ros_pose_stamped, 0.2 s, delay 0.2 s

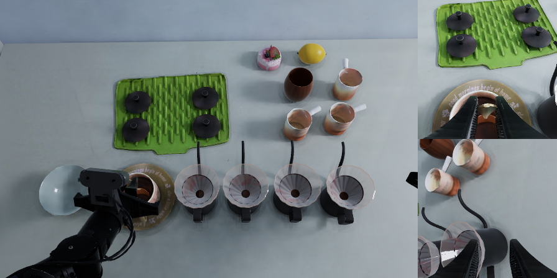R 253 -362 183, 56 33 -76, -20 -84 -51, 27. L 241 214 157, 79 -6 -61, -7 -100 0, 16. Camera -1 6 862, 44 6 -90, 5 -100 -4
right_pose: {position: {x: 0.2534, y: -0.3621, z: 0.1828}, orientation: {x: -0.923, y: 0.171, z: -0.261, w: 0.227}}
right_gripper: {position: 0.0271}
left_pose: {position: {x: 0.2405, y: 0.2143, z: 0.1570}, orientation: {x: 0.897, y: -0.034, z: 0.440, w: 0.015}}
left_gripper: {position: 0.0165}

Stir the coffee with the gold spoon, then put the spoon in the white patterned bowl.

right_gripper: {position: 0.0282}
left_pose: {position: {x: 0.2597, y: 0.2253, z: 0.2170}, orientation: {x: 0.914, y: -0.062, z: 0.401, w: -0.006}}
left_gripper: {position: 0.0000}
